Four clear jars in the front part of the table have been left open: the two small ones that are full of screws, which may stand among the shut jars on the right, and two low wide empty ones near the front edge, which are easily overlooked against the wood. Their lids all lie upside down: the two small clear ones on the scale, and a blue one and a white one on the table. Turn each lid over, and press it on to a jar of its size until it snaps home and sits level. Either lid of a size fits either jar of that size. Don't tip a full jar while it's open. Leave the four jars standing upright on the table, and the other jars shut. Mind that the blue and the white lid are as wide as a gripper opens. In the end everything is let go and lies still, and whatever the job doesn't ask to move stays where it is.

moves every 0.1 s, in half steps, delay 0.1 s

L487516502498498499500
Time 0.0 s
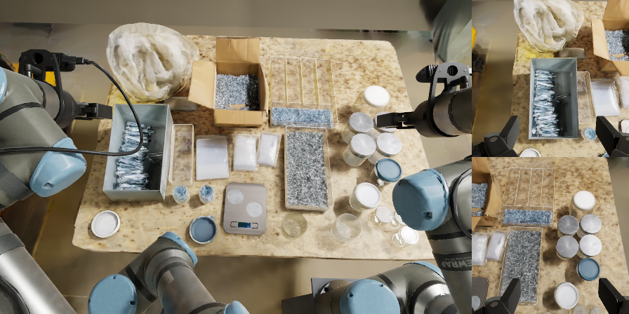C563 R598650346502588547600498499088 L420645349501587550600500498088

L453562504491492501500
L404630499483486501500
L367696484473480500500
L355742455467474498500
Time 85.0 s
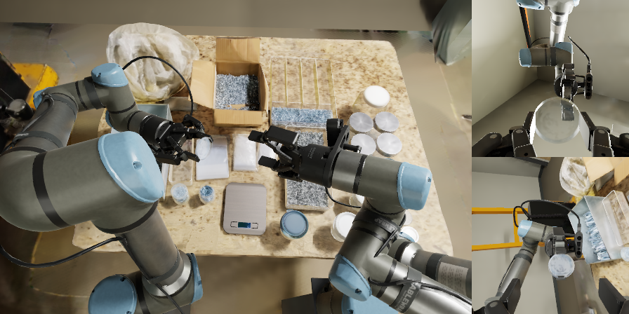C563 R511644327416533543529594485088 L487656331582473450552498586055

L513566437519526519490
L511576432524530522490
L509588432526530525490
L504596434529530528490
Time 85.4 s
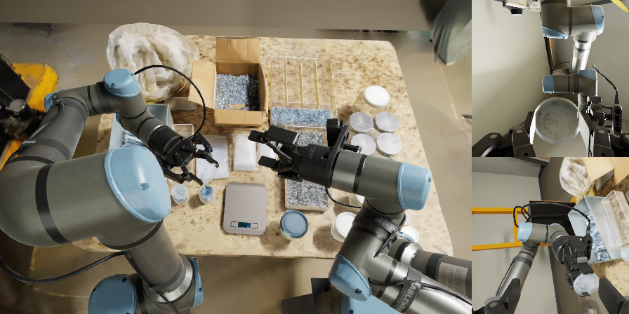C563 R511644327416533543529594485088 L489669319575490434566495575055

L500604439532530533490
L493608448535532536490
L490612457536530538490
L486612471538528539490
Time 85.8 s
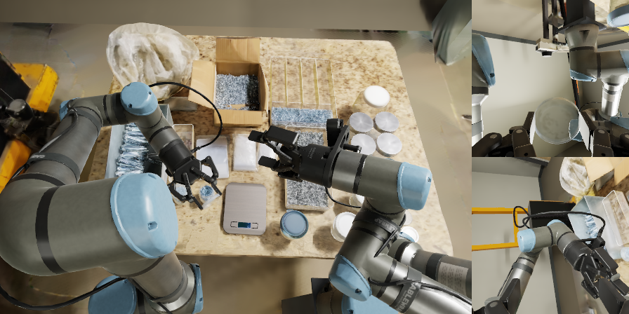C563 R511644327416533543529594485088 L488688308559519422580496560055

L484610483542524540490
L482606497544520541490
L480600511546516540490
L480590523549514538490
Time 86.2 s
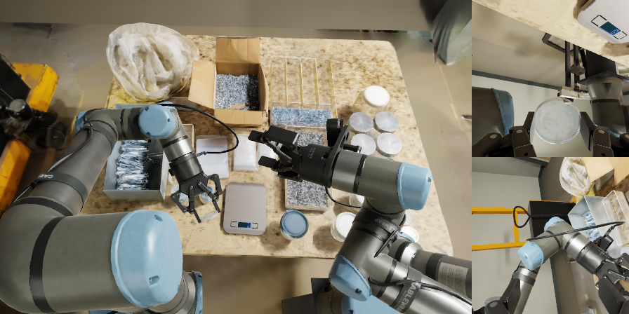C563 R511644327416533543529594485088 L486708306538553424588504547055

L483578535551510537490
L486566544552506535490
L490554551551502533490
L494540555550500528490
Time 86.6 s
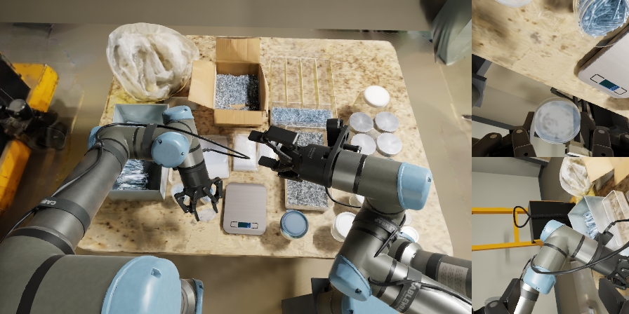C563 R511644327416533543529594485088 L482722312518581444589510544055

L497528556549496524490
L500516554547494519490
L502508553543494516490
L504500547540494512490
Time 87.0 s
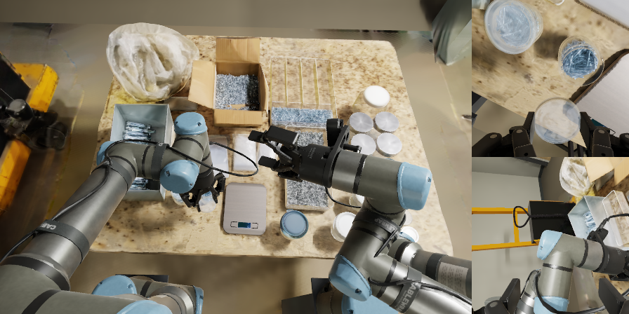C563 R511644327416533543529594485088 L482727322506596472587509549055

L504496541535494509490
L506492535529492507490
L506492529524494505490
L504492520518496503490
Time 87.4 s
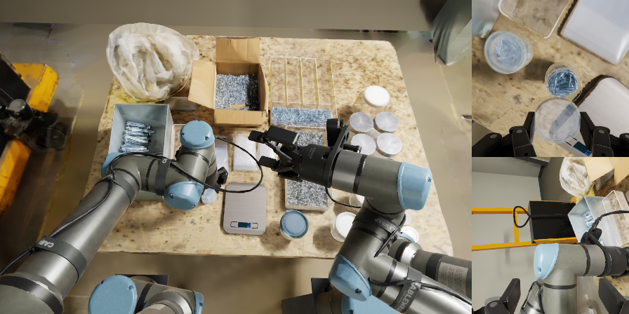C563 R511644327416533543529594485088 L483726329501600493584503554055

L503494511512498502490
L500496506
hold
hold
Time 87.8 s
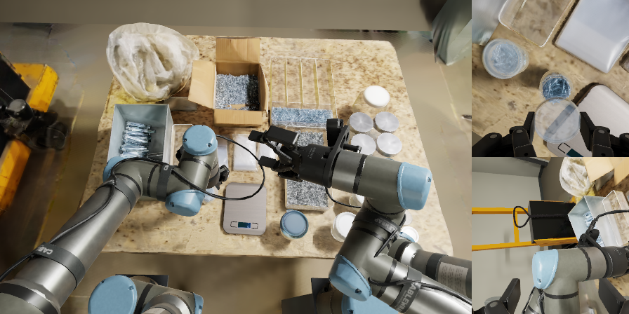C563 R511644327416533543529594485088 L483725331500600500583500556055

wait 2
L495514511
L482536526
L476546530
L483530520
